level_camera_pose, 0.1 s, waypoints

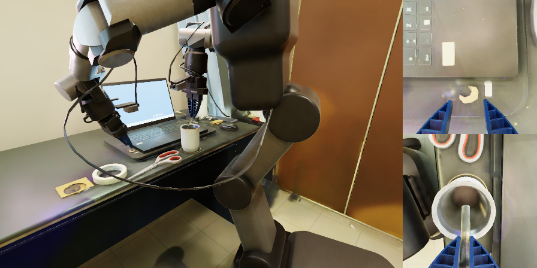R -32 232 858, -8 99 -8, -69 0 72, 9. L -282 325 767, 31 89 33, 73 0 -68, 31. Camera 378, 0 35 94, 100 0 0
R492558464492599492431500572009 L430581442531589533573500432031

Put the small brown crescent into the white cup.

R490565462505600504431500572000 L431586443531590532572499430031
